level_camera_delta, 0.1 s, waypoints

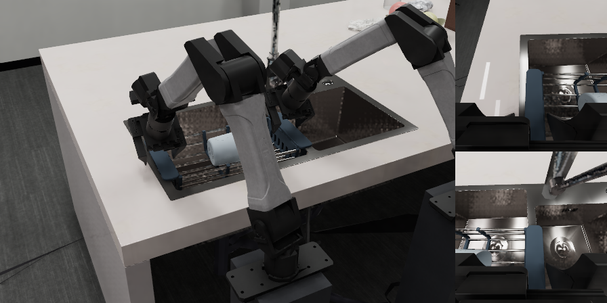R 162 708 1193, -23 78 58, 92 -1 38, 70. L -174 705 1036, -23 79 57, 92 -2 39, 70. Camera 723, 0 55 83, 100 0 0

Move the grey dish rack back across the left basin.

R498499499499499500481 L497500497500500500481
